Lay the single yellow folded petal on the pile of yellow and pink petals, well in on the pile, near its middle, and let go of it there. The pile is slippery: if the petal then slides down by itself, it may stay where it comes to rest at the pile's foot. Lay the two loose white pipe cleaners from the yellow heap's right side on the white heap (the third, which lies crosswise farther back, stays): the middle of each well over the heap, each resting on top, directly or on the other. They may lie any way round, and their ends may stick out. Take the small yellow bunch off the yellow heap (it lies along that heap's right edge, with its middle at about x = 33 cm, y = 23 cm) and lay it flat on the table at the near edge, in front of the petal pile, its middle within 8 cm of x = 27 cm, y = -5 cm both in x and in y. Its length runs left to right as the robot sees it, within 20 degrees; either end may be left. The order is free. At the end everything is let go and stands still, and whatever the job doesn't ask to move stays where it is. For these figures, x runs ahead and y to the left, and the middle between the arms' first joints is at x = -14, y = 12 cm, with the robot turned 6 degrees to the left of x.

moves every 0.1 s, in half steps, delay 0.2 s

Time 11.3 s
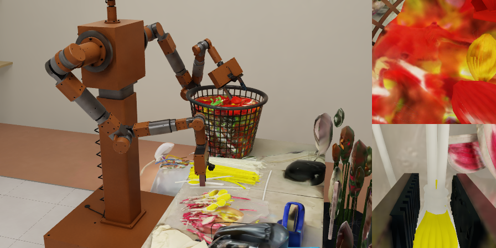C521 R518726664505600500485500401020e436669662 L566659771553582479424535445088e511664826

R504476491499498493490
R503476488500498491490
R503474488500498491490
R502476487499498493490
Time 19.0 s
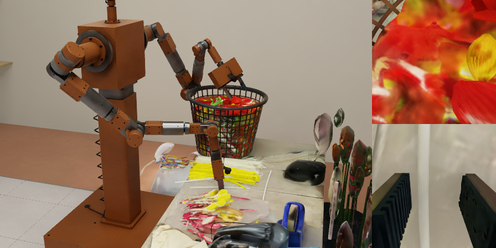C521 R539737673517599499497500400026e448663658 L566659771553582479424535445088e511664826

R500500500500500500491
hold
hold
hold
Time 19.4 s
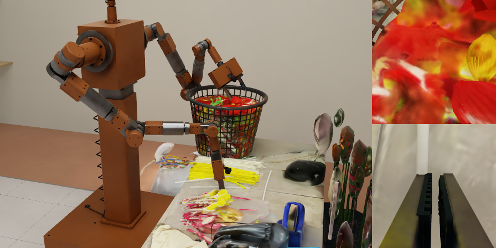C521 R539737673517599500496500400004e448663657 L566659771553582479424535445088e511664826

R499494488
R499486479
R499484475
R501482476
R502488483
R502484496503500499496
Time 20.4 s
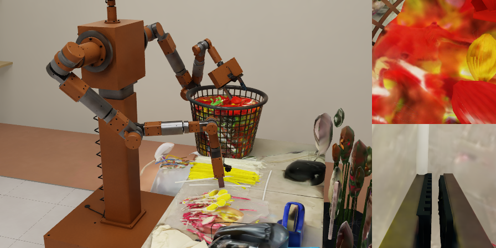C521 R538731668517599500496501400004e448664655 L566659771553582479424535445088e511664826

R505472507505502498496
R503478504
R505480509504502500496
R507480517507502499496
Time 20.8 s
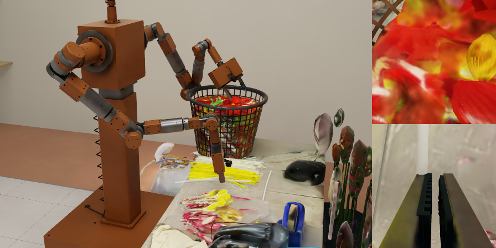C521 R539726669518598503495504400004e448663656 L566659771553582479424535445088e511664826

R508478520508504497496
R508478520508504497496
R508478520508502497496
R509478518508504497496
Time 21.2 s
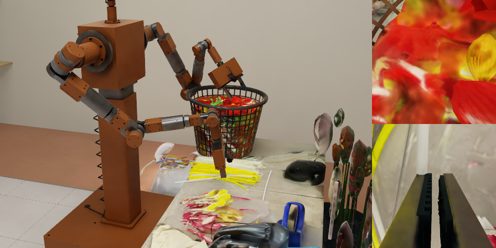C521 R540721672519598507493509401004e449662657 L566659771553582479424535445088e511664826

R508480515507504499496
R507480517507502499496e505498494
R507480517508502497496e503498493
R507480517506504496496
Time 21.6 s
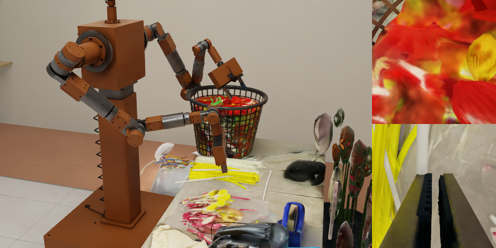C521 R542717677520597513490515402004e450661658 L566659771553582479424535445088e511664826

R507478517507504499496
R507478517507504499496
R509478518508504497496
R507480517508502497496
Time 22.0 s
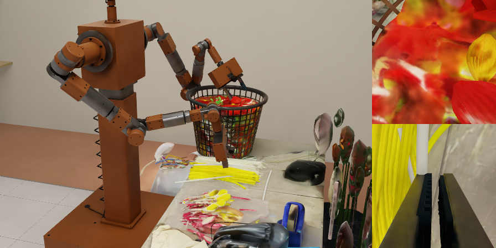C521 R543713680522596517488520403004e450661658 L566659771553582479424535445088e511664826

R505490509
hold
hold
hold
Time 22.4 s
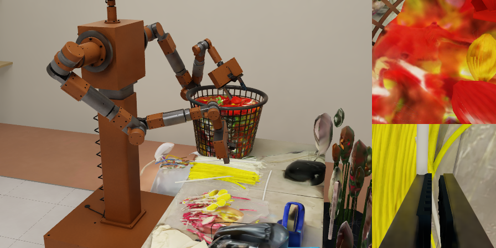C521 R544710682524595521487524404004e451660659 L566659771553582479424535445088e511664826

R504502506503500499496e502498501
R514512527510498498496e503496504
R528524553520498494496e505494507
R536532577528500492496e506492510
R540536592535502492496e508488511
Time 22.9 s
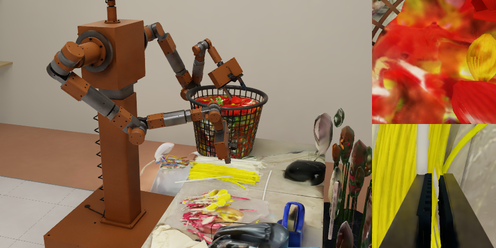C521 R548712688526592529488532406004e452659660 L566659771553582479424535445088e511664826

R541534600537506491496e510486511
R539530599539512492496e510486511
R532530595538516494496e509486513
R528526585535520497496e507486512
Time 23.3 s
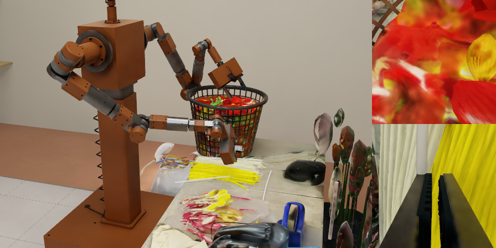C521 R558719709535579551487558420004e453657662 L566659771553582479424535445088e511664826

R519524571529522500496e508486511
R512522554523520502496e507490508
R506520538516516503496e505492507
R503512521508510502496e505494504
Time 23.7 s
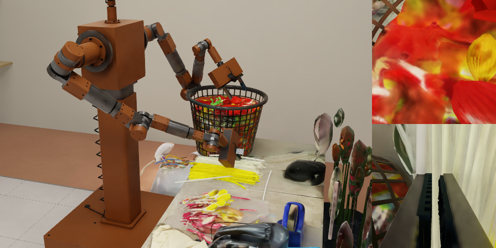C521 R563724722544566560478573435004e454655664 L566659771553582479424535445088e511664826

R500504509e502498501
hold
hold
hold
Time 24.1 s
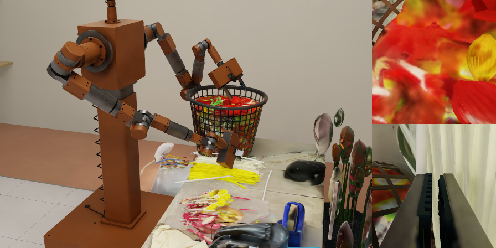C521 R563726726547563562473577442004e455654665 L566659771553582479424535445088e511664826

hold
R500500500500500500516
R500500500500500500516
R500500500500500500512
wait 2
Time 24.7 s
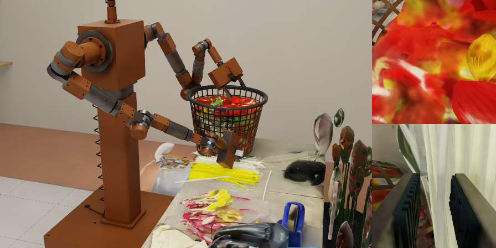C521 R563726726547563562474577442018e455654665 L566659771553582479424535445088e511664826

hold
R496490494500500500510
R493480488500500500510
R494478486
R494480486
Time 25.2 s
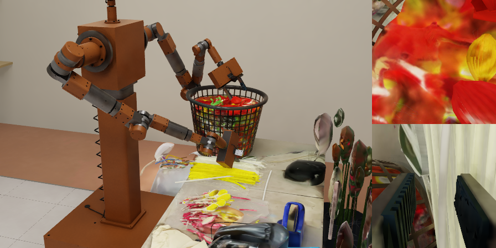C521 R563724726547563562474577442027e453655666 L566659771553582479424535445088e511664826

R494478484
R492478485
R495486491
R499498497e500506491
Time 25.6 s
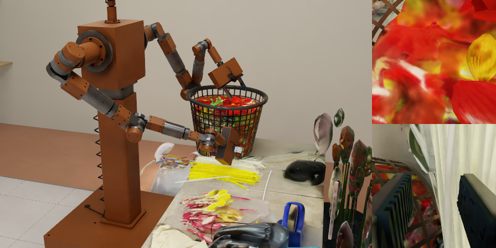C521 R561719723547563562474577442029e449658667 L566659771553582479424535445088e511664826

Re503502490
hold
hold
hold
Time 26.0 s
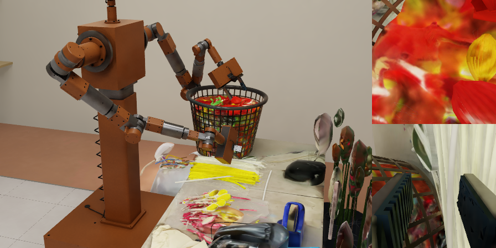C521 R561718723547563562474577442029e448660667 L566659771553582479424535445088e511664826

R494500499497496501500e501500498
R481502498488490503500e498502499
R467508491473486505500e495504502
R457508479460482505500e492506503
R449506462451482505500e489508504
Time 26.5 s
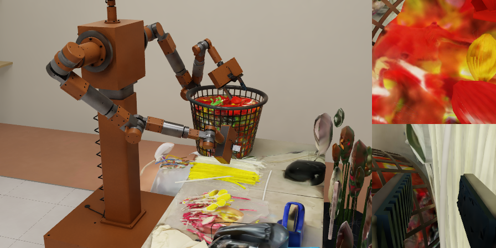C521 R558719722543568560476572435029e448660667 L566659771553582479424535445088e511664826

R450500443444488506500e488510503
R454490429438496504500e488510501
R464472423441504498500e488510501
R469458425447510495500e488508501
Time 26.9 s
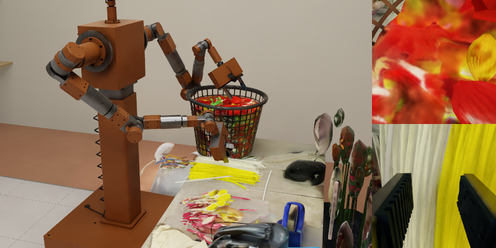C521 R547720712533589532480540411029e446661667 L566659771553582479424535445088e511664826

R476454435455512492500e493506501
R483456452466510492500e496504500
R491470473480508495500e497502501
R497488492495504497500e497502501
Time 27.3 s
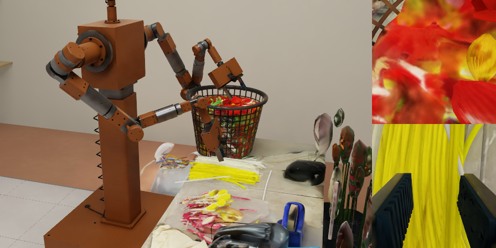C521 R540712697537593495474506404029e444663667 L566659771553582479424535445088e511664826

hold
hold
hold
hold
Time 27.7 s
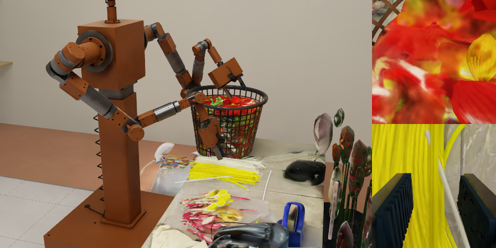C521 R539710694538592489471501404029e444663667 L566659771553582479424535445088e511664826

R502506501501498503500e504498497
R503526499502498510500e516490494
R503546499505498518500e531480491
R503556499508500524500e542472487
R499558497511500528500e547466485
R492552498513502528500e547464485
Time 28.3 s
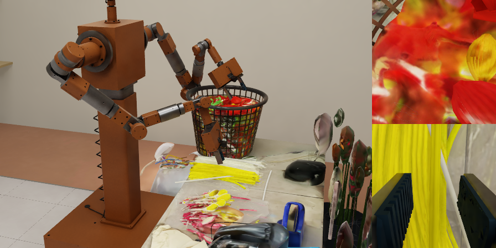C521 R539719694527596493472501404029e449659666 L566659771553582479424535445088e511664826

R488542501514504527500e543464485
R489528504513502519500e534470490
R493514501506502512500e519482493
R498506499e508492497
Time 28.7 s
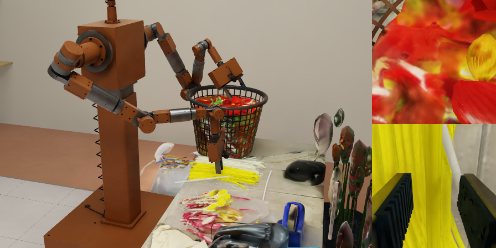C521 R537728695510600502470505405029e457653663 L566659771553582479424535445088e511664826

hold
hold
hold
hold
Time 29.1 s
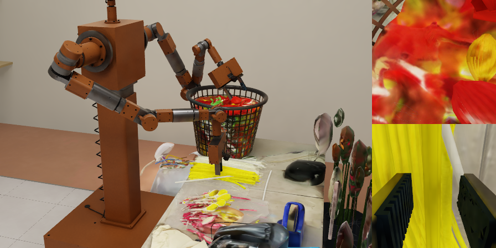C521 R537729695506600503470505405029e459651663 L566659771553582479424535445088e511664826

R500504500
R500510500
R500508500500500500470
R500502500500500500470
R500500500500500500480
R500500500500500500490
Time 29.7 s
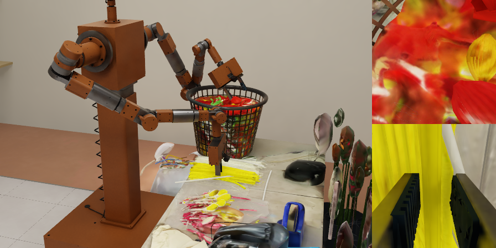C521 R537730695506600503470505405015e459651663 L566659771553582479424535445088e511664826

R500500500500500500490
R500500500500500500490
R500488500
R500476500
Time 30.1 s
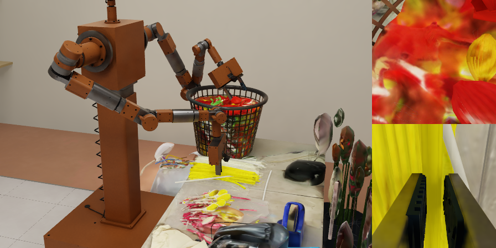C521 R537730695506600503470505405010e459651663 L566659771553582479424535445088e511664826

R502472501
R502472501
R502472501
R500472500
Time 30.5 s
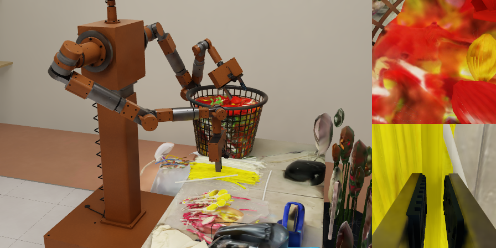C521 R537726695506600503470505405010e459651663 L566659771553582479424535445088e511664826

R500472500
R503472499e506498487
R503482499e507498486
R502494496
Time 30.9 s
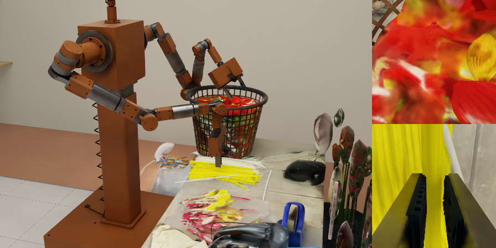C521 R537719696506600504470506405010e460651662 L566659771553582479424535445088e511664826

hold
hold
hold
hold
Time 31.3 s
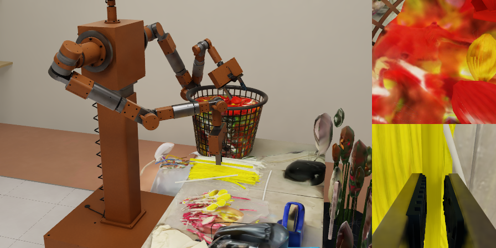C521 R537718696506600504470506405010e460651661 L566659771553582479424535445088e511664826

R502500496500498500490e500502496
R502502483501494498490e498508486
R500504467501488498490e495516473
R498506453501482498490e494520462
R497506441499476497490e490524451
R494510429499470497490e487528440
